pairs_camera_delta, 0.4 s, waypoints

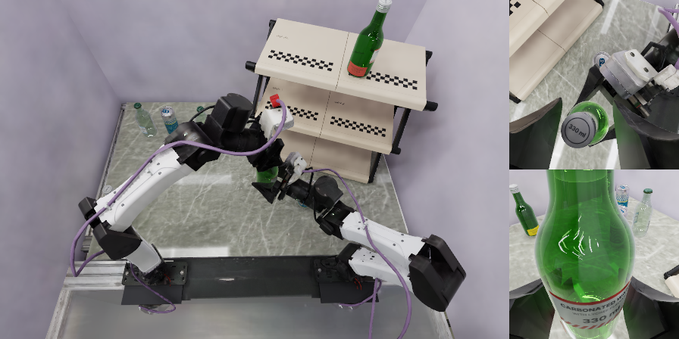R 21 19 822, -85 -49 19, 52 -71 48, 61. L 53 -45 714, 81 0 58, 34 81 -47, 56. Camera 949, 2 -51 -86

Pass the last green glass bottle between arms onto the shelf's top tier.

R: position x=+4 y=-25 z=-39 rotation rx=+7.0 ry=-5.5 rz=+3.7 grip=-40 | L: position x=-23 y=+4 z=-13 rotation rx=-0.9 ry=-0.9 rz=+0.5 grip=+1
